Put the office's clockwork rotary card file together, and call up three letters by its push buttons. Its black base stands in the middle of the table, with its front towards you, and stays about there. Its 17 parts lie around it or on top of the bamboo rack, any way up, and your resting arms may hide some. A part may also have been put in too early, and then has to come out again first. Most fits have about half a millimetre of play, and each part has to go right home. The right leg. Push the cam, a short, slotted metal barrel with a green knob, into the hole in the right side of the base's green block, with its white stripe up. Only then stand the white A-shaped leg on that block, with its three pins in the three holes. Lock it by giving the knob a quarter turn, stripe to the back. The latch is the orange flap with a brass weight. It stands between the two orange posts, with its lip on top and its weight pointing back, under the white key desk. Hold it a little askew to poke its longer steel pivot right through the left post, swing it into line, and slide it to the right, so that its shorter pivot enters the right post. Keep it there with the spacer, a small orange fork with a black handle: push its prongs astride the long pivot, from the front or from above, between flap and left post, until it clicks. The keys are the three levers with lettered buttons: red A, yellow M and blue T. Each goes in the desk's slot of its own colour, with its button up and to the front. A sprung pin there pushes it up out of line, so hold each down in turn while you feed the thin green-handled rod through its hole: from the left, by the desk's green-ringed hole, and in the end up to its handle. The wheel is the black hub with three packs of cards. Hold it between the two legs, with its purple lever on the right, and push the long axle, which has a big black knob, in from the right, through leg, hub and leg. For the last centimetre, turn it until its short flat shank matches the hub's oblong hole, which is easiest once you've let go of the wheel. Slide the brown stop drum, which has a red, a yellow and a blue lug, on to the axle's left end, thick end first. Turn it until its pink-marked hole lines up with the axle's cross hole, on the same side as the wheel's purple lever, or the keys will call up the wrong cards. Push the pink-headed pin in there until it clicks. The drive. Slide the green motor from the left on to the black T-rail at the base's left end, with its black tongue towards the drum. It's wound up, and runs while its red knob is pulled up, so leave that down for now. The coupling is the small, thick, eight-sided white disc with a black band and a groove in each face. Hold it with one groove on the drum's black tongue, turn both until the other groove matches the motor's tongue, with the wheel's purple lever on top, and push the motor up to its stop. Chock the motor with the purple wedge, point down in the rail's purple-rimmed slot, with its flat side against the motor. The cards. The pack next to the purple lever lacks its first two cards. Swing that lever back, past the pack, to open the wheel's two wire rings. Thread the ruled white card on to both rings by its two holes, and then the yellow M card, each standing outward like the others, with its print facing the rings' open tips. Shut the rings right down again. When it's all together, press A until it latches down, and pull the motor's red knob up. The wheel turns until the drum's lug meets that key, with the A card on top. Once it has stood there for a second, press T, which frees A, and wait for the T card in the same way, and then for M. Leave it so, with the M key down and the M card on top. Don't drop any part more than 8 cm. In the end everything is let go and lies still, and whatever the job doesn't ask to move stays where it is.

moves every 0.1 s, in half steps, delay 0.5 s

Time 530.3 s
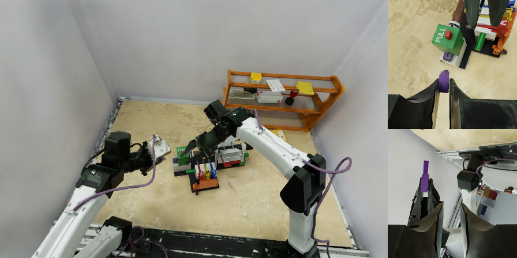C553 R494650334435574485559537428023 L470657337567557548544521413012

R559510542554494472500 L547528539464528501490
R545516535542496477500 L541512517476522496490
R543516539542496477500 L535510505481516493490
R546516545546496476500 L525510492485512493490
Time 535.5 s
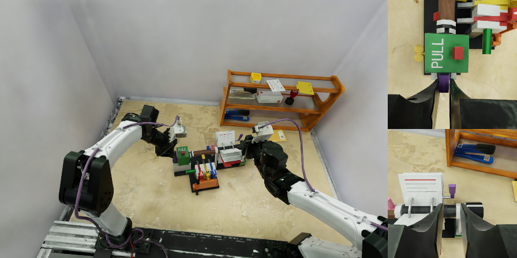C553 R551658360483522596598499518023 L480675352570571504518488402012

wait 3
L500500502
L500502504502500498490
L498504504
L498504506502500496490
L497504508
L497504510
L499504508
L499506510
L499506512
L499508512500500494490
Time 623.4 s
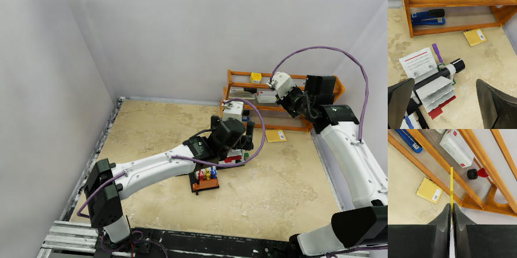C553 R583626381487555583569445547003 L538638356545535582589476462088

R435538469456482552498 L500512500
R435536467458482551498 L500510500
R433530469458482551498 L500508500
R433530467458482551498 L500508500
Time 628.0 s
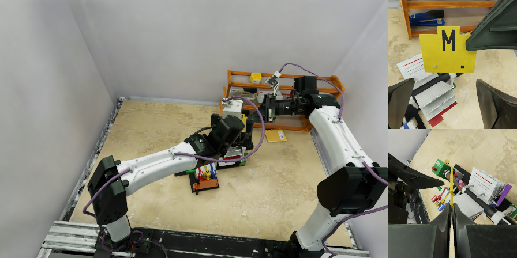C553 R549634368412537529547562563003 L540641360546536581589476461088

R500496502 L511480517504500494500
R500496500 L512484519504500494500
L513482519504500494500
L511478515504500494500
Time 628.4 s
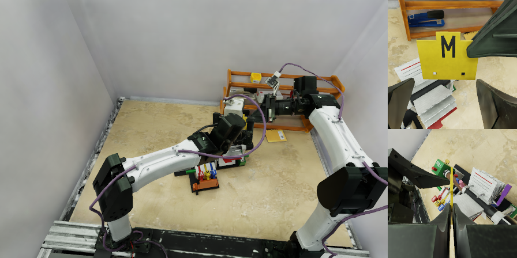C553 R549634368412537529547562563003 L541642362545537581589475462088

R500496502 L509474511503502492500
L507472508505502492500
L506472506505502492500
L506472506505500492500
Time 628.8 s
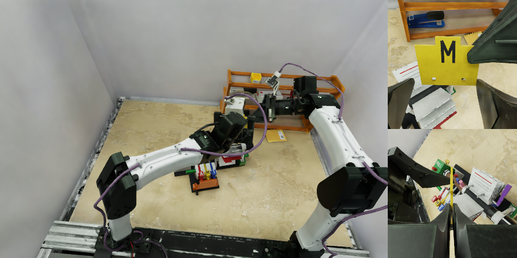C553 R549634368412537529547562563003 L542643364545537581589475462088

L506472506505500492500
L506472506504500494500
L504476504504500494500
L502482504
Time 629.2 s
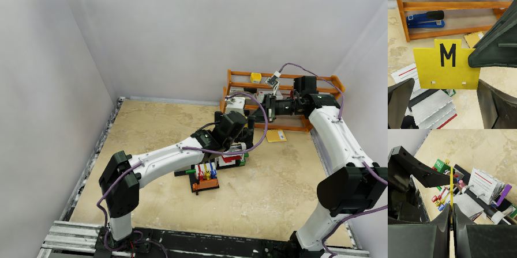C553 R549633368412537529547562563003 L543644365545538581589475462088

hold
hold
hold
hold
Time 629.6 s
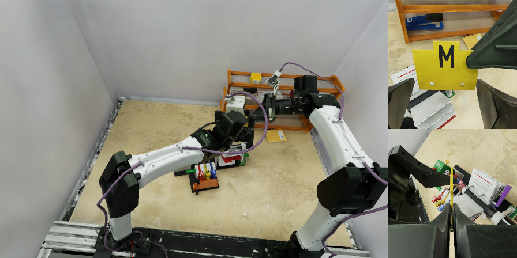C553 R549633368412537529547561563003 L544640365546535582588474461088

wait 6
L500502498500500500472
L500502498500500500472
L498502498500500500479
L500502498500500500486
L500502498500500500486
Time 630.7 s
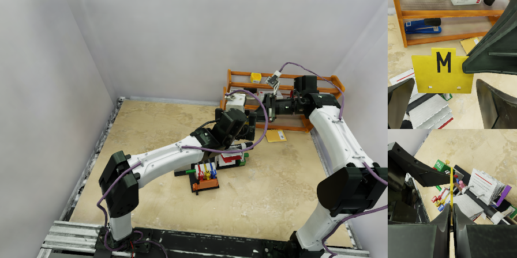C553 R549633368412537529547561564003 L544640366546534582588473461088

L500502498500500500486
hold
hold
hold
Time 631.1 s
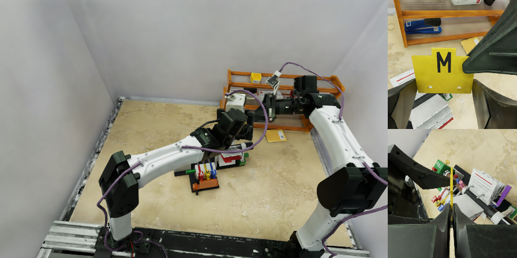C553 R549633368412537529547561563003 L544640366546534582588473461075

hold
hold
hold
hold
hold
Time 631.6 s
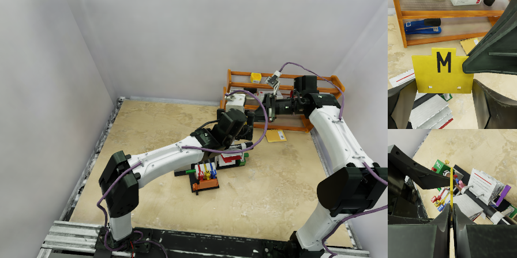C553 R549633368412538530547561563003 L544640366547534582588473461075

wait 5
R500500498500498502516
R500500498500498502516
R500500498500500500514
L500494500
L502488502
L500488502
L500488502
R523496486498498498500 L502488502
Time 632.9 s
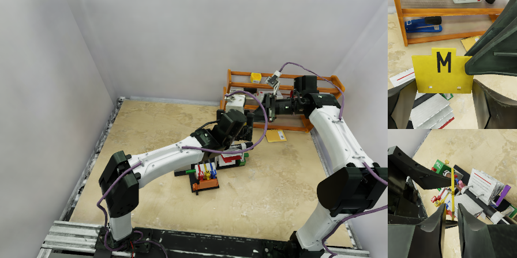C553 R549633368412538530548561563017 L543642366546535582588474461075

R546492474496498496500 L502488502
R571496481495504488500 L502488502
R588506491494512480500 L502490502
R585536506490518471500 L502490502
R575568516483522459500 L500490502
R572590525478526452500 L488502503498486506490
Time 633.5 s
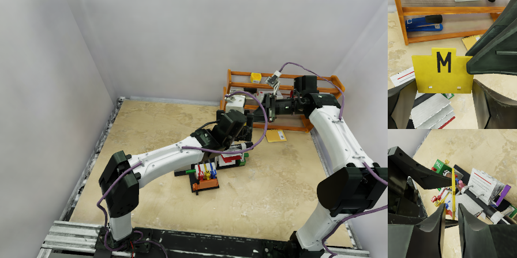C553 R549633367412538529547561564017 L543642366546535581589474461075

R577598530478530448500 L478512504497472512490
R581594530480532445500 L470524502496460520490
R585590532482532445500 L468546498490452527490
R587588531482532443500 L467574494486448533490
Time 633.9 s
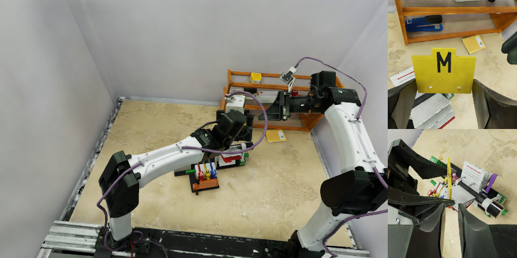C553 R560628366417543535555556562017 L543642366546535581588474461075

R587588533482534443500 L463600495481444540490
R587586531482534443500 L455610493479442544490
R587584529482536443500 L451602490481442546490
R577582530484532447500 L457592489485448539490
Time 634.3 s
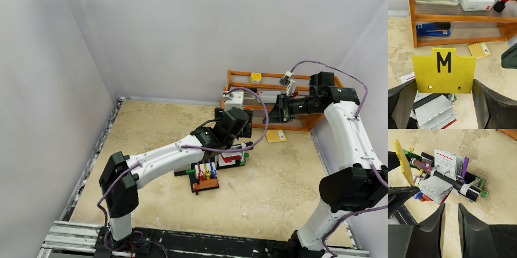C553 R569639370434563542574544550017 L540636366534534588593476473075

R566578529484528453500 L463584489489456535490
R552564524487522465500 L467574488490468531490
R539548515490516475500 L479570494494478523490
R527536510493510483500 L490566497497486516490
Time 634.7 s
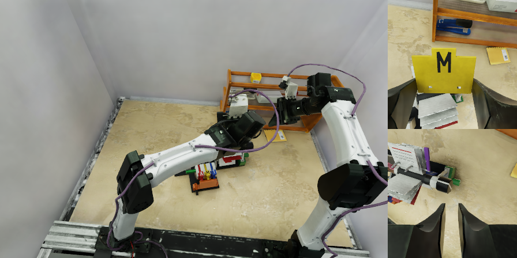C553 R579648374457578545589528536017 L538643367509542590599486497075

R521526506493508488500 L496558498499490514490
R514526505493506490500 L496560500499492514490
R514526503493506492500 L496566500497494516490
R512526503493504492500 L494570500497494516490
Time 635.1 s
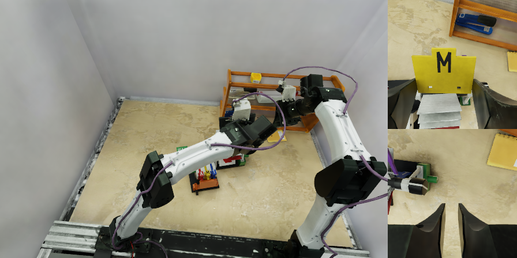C553 R585654377473585545595515528017 L537648367492545589599492512075

R510524503494504494500 L494568500497496516490
R508520501494502496500 L492566503497496516490
R504512500 L490562505497496516490
L490554507497496516490
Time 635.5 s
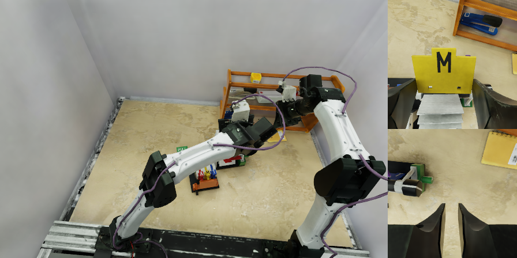C553 R586655377477586545596512526017 L537650367489545588598492516075

R500496496 L486552507497494516490
R498496498 L484550505497494516490
R498496498 L486550503497496518490
R498496496 L486552503497496518490
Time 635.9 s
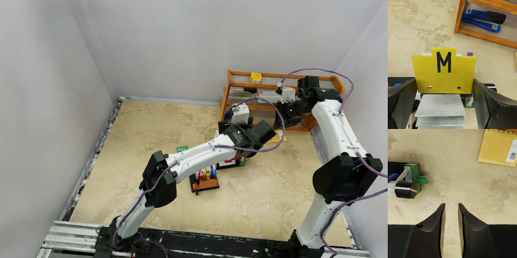C553 R588658378480588543597511524017 L537654367489546588598493516075

R498496498 L486550503497496518490
R498496498 L486548503497496516490
R498496498 L486544503497496516490
R498496498 L486544501497496516490
R498496498 L488540501497496516490
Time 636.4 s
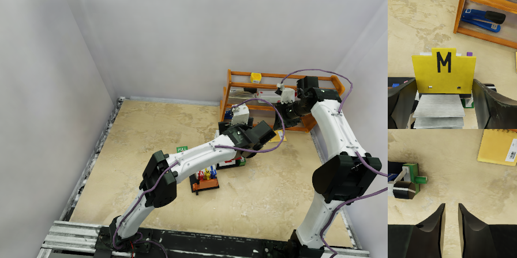C553 R588659378480588543597510524017 L537655367489546588598493516075

R498496498 L490534501497496514490
R498496498 L492524501497498510490
R500496500 L492508499498498506490
R500496500 L494494498
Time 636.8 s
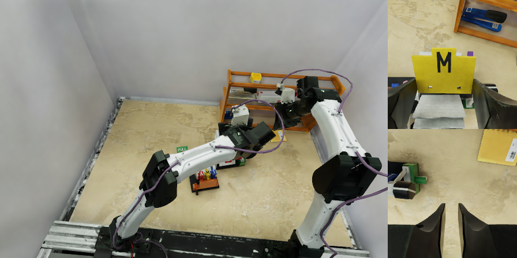C553 R588659378480588543597510524017 L537656367488546588598494516075

R498496500 L496488500
R498496500 L498490500
R498496500 L500490500
R498496500 L502488500
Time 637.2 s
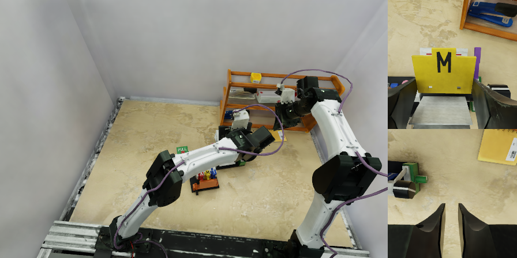C553 R588659378480588542597511524017 L536662367484546587598501518075

R498496500 L502490500
R500496500 L502490500
R500496500 L502488502
R500496500 L502490502
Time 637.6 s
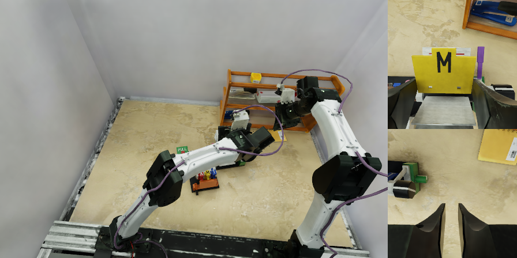C553 R588659378480588542597511524017 L535662367483546587598502518075

L502490502
L502490500
R500496500 L502492500
L502492502
L502494500
L502494500
L500496500
L500496500
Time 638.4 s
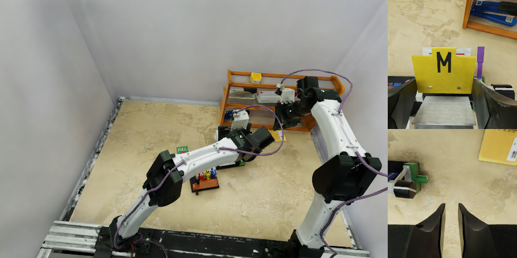C553 R588659378480588542596511524017 L535662367483546587598502518075

hold
hold
L500498502
hold
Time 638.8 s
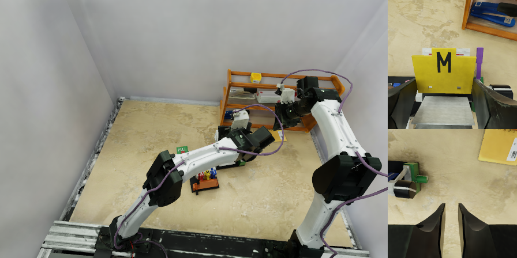C553 R588658377480588542596511524017 L535661367483546587598501518075

L500500504
L500500504
L500502504
hold
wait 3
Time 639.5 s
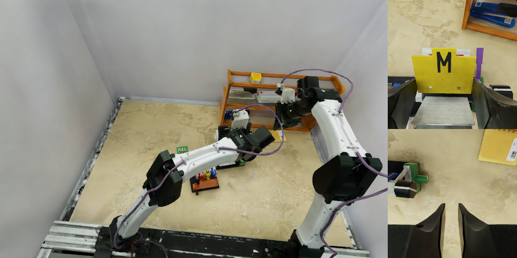C553 R588658377480588543596511524017 L535661368483546587598501519075

hold
hold
L498504500
L498504500
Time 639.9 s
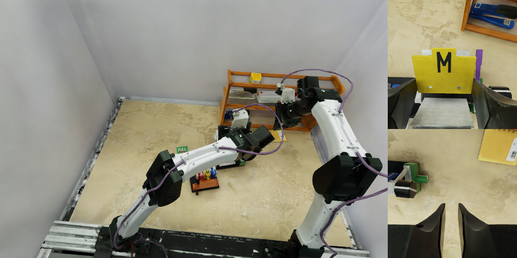C553 R588658377480588543596511524017 L535661368483545588598500519075

L498504498
hold
hold
hold
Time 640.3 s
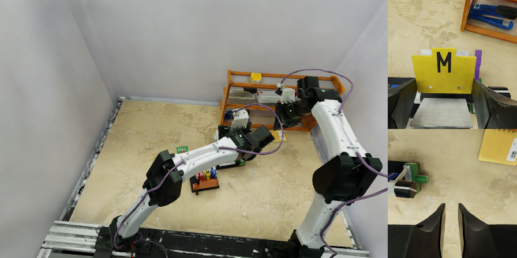C553 R588658377480588543596511524017 L536661368483545588598500519075

hold
hold
L500502500
hold
L500504502
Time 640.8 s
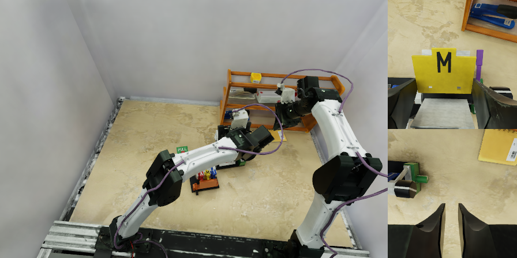C553 R588658377480588543596511524017 L535661368483545588598501519075

L502504502
L502504504
L502504504
L500504504
L500506504
L500506504
L502504504
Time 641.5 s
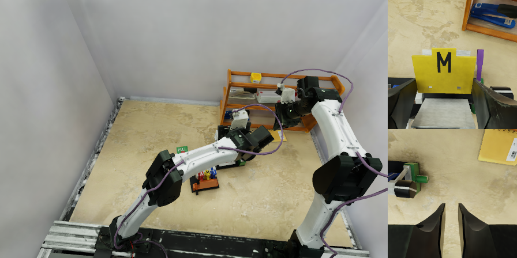C553 R588658377480588543596511524017 L535662368483545588598501518075

L502504504
L502504502
L502506502
L502506502
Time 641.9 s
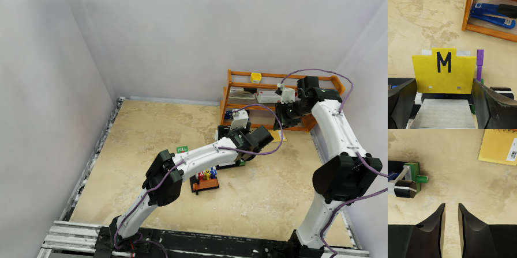C553 R588658377480588543596511524017 L535662369483545588598501518075

L500508504
L498510504
L498512504
L498512504
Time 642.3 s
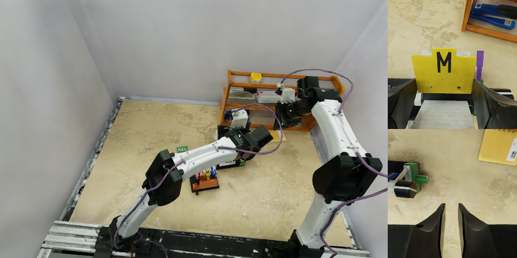C553 R588658377480588543596511524017 L535662369483545588598500518075

L498510504
L500506502
L500506502
hold
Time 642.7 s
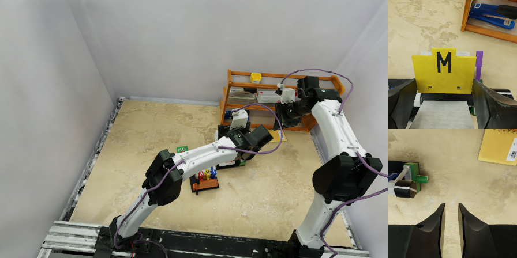C553 R588658377480588543596511524017 L535662369484545588598500518075

hold
hold
L500504500
hold
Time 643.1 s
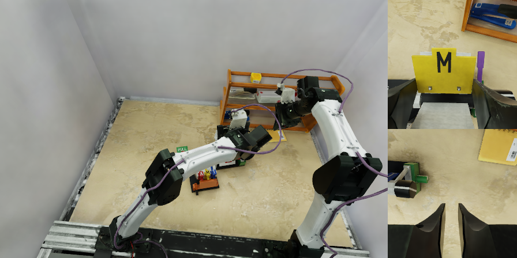C553 R588658377480588543596511524017 L535663370483545588598500518075

L498510498490502501490
L496516496484502501490
L496516500480502500490
L498514502478502500490
L498522506480498500490
L497528514484496501490
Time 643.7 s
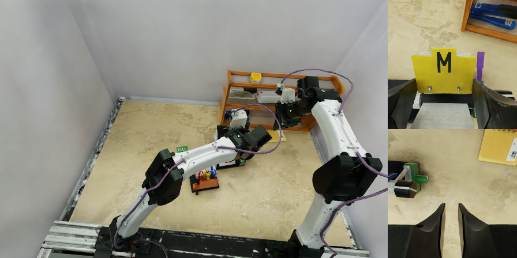C553 R588658377480588543596511524017 L535663370484546587598500518075

L497526512490494501490
L497526510494494502490
L497522508498494502490
L497522508
